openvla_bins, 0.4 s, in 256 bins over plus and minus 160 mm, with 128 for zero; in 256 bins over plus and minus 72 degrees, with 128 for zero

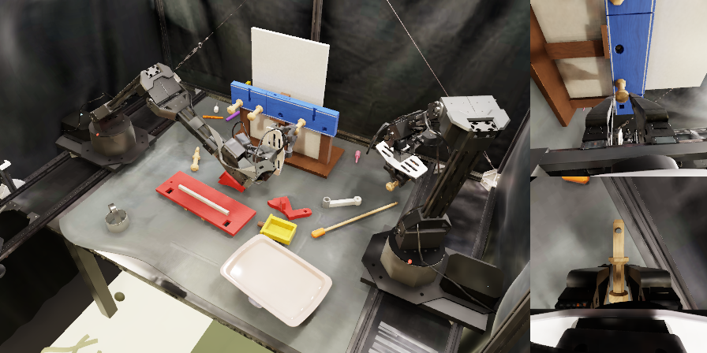R 377 17 1177, 24 60 76, 52 59 -63, 12. L 81 -123 1167, 50 -59 63, -1 -73 -68, 23. Camera 855, 0 -74 -68

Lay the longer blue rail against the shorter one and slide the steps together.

128 128 128 128 128 128 0 128 128 127 128 128 128 0
